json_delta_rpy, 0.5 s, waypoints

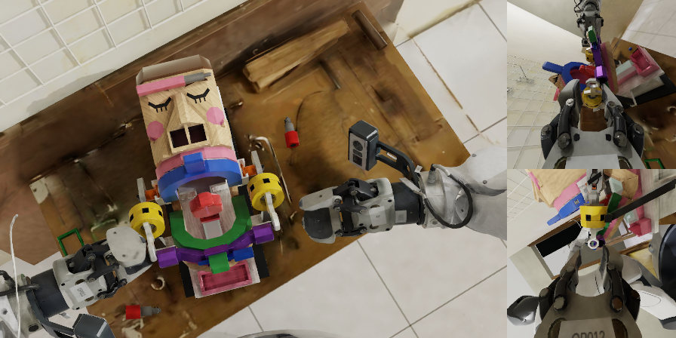R 326 -111 231, 16 99 -7, -46 1 -89, 33. L 330 111 226, 18 -98 -10, -46 0 -89, 35. Camera 175 1 1114, 25 -6 -97, -25 -97 0

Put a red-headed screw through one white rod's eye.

{"right": {"position": {"x": 0.1, "y": 0.0, "z": -0.3}, "rotation": {"roll": -0.4, "pitch": 0.3, "yaw": -0.2}, "grip": 0.27}, "left": {"position": {"x": -6.8, "y": 27.2, "z": 0.2}, "rotation": {"roll": -0.2, "pitch": -0.1, "yaw": -0.1}, "grip": 0.29}}
